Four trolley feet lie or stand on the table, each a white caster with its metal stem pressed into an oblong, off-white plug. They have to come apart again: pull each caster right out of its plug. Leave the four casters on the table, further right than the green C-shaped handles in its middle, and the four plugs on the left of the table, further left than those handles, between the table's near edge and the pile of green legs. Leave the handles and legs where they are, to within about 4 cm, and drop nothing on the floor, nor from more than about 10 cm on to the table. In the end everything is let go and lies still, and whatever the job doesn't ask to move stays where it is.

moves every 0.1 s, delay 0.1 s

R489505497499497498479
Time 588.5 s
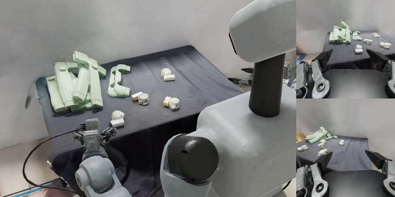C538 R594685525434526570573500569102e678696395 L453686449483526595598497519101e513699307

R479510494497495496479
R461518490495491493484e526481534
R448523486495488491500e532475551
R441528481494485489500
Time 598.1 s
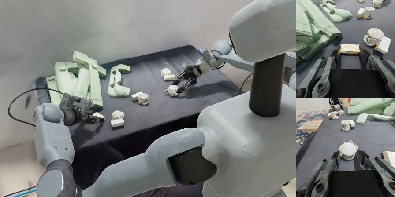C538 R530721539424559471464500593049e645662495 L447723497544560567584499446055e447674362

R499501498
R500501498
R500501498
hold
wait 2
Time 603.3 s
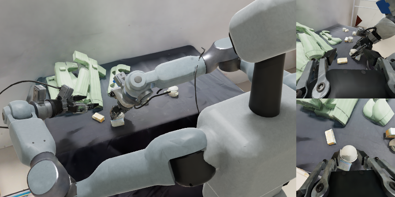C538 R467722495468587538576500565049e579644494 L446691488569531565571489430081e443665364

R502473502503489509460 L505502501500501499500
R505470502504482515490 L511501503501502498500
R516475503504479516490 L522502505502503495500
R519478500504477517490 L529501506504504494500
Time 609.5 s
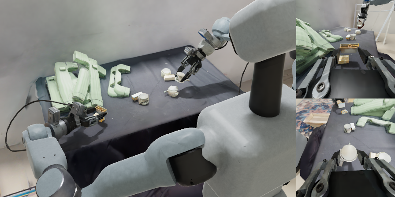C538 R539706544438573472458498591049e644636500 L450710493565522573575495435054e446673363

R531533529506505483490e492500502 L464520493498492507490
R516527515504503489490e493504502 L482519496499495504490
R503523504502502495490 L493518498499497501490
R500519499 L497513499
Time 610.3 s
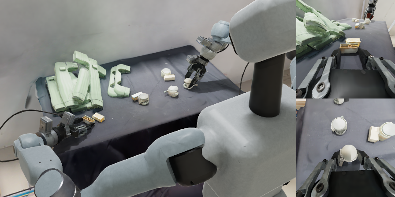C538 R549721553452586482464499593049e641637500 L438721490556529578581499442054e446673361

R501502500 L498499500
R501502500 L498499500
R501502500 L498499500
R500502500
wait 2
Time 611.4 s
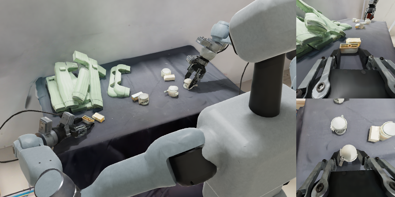C538 R549722553452586482464499593060e641636500 L437721490555529578582499442062e446673361

R502478500500503500511 L500488499501501501507
R498469504501514501500 L500479499502501505500
R492469506501525502500 L501472499503502509500
R487479505501529502500 L507472501506503515500
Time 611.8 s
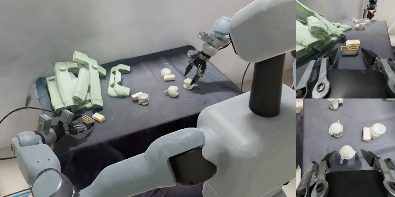C538 R549715556450586491480499598080e646634499 L437717489554531578581504442075e445670359

R481488504501529502500 L512476504508504519500
R479494504500529502500 L517480504508506520500
R480497505500529502500 L517482504507506520500
R483498509502530500500 L516483504507504518500
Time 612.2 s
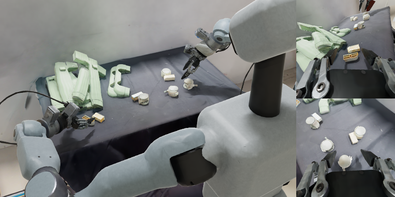C538 R541709560448584517530499595080e652631497 L440708490548538579572534440075e444664352

R484500510502531500500 L515483504507504517500
R483502509501531500500 L513489502504504512500
R480501508500530501500e471497509 L510492502503503508500
R477500507501529501500e463494510 L505495502502501504500
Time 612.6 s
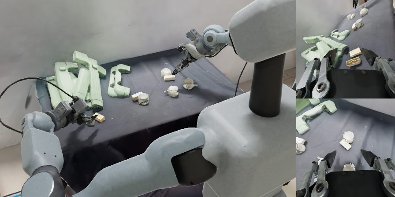C538 R535710565459583538566499575080e645625498 L443704491544541580562550440075e444660348

R481499511502530500500 L503497501
R482501511501530502500
R484504512501530502500
R490509512500521501500
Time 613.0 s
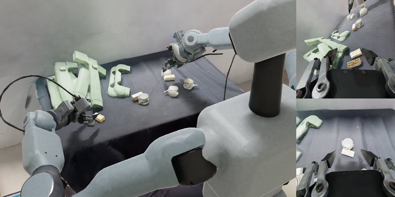C538 R528710570478582553592499539080e629625502 L444703492544541580561552440075e443660348

R493513511500512501500
R501510510500506500500
R500504503
hold
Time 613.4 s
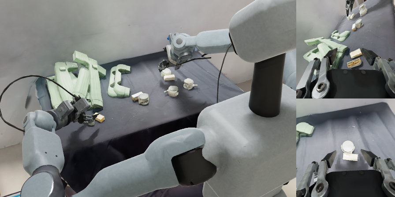C538 R526714573486581556597499524080e619629503 L444703492544541580561552440075e443660348

hold
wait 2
R498507504
R497514510
R497520512
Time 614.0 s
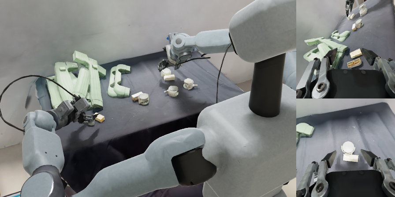C538 R525715574486581556597500524080e619629503 L444703492544541580561552440075e443660348

R499521513500499500500
R499515510
R501511507
R499505503
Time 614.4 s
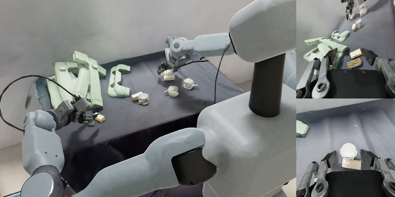C538 R524721578486581556597500525080e616633503 L444703492544541580561552440075e443660348

R500503501
hold
hold
hold
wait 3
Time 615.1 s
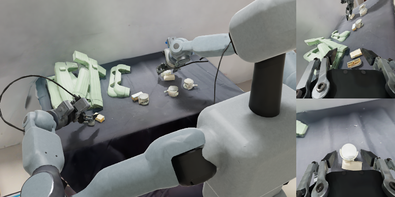C538 R524722579485581556597500525080e615633503 L444703492544541580561552440075e443660348

hold
hold
R500500500500500500460 L500500499500500500476
R500500500500500500460 L500500499500500500476
R500500500500500500460 L504500500501500503482
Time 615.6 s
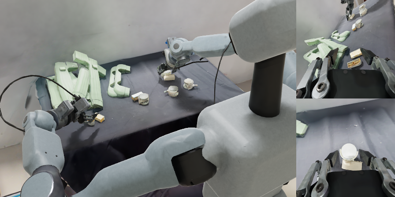C538 R524722579485581556597500525060e615633503 L444703492544541580561552440063e444660347

R500500500500500500460 L508500501501501505495
R500491500498500500460 L517500501502502508500
R500482499497500501460 L522500501504502511500
R489468486495500502460 L530501500505504514500
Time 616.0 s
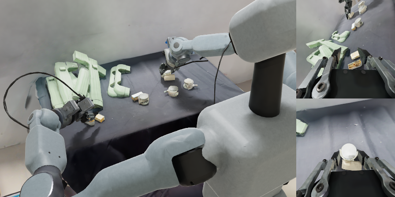C538 R524721578485583554597500526050e615632503 L448703492540543581555559441052e444658345

R478460471493499502490 L535501501505504516500
R463465455493497503490 L537500502506504516500
R460473450493497503490e489506500 L538500501506505516500
R460485445492497503490e486517500 L537501500505505516500
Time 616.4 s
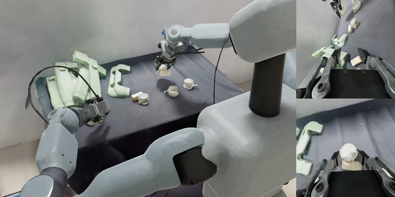C538 R516709566483587546596505526050e614628503 L459703493533545583537575445052e444656342

R458491443490497504490 L537500501505504516500
R459496442490497503490 L537500502506504516500
R460497444491498503490e475519497 L537500502506505516500
R462503445491498503490e475528496 L536501502506504516500
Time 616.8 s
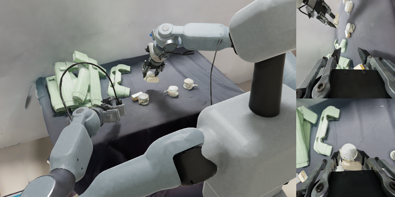C538 R498705542478592533595513528050e605633502 L472703495525545586511587451052e444657341

R461509443489497503490 L536500503506504516500e502514504
R463513446489497503490 L530504506504504512500e502518509
R465516450490498503490e474529491 L520505511503503509500
R476517464492499502490e481531492 L509506512502501505500
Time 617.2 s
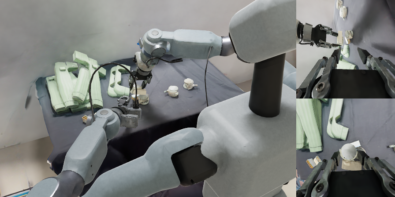C538 R485709523473594520594520529050e596641501 L482704497520544588493590457052e445660343

R482516472493499502490 L506505510
R492506490497500501490 L500503506
R497501496 L499501502
R499498499
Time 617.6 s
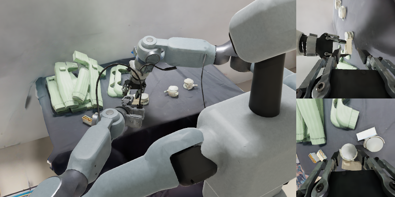C538 R479715514472595513593524528050e592649499 L484706500520543588490590458052e445664346

R499498499
R499498499
R499498499
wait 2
L500503507500500502489
L499506514501500504490
L501508518501500503492
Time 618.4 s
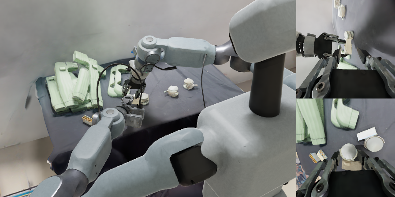C538 R479714514471595513593524528050e592649499 L484706502519543588488590458047e445665348

L501509518
L501506514
L500504509
L499503504
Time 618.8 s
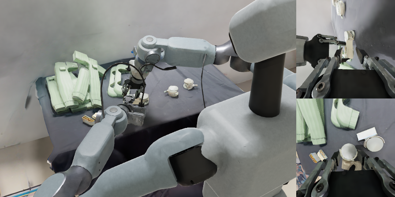C538 R479714514471595513593524528050e592648499 L485709508518543588486590459042e446670354

L500501502
hold
hold
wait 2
L500500500500500500460
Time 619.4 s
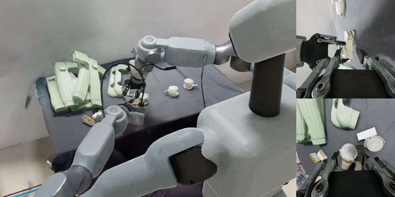C538 R479714514471595513593524528050e592648499 L484710508518543588486590459042e446671355

L500500500500500500460
R500500501 L500500500500500500469
L500500499500500500483
R500501501e498507498 L500500499500500500483
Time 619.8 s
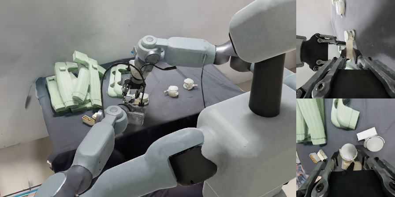C538 R479714514471595513593524528050e592649499 L485710508518543588486590459018e446671355

R499501502e498508498 L500500498500500500483
R499503503 L501499496
R500503506 L503498495
R500504510 L504498493
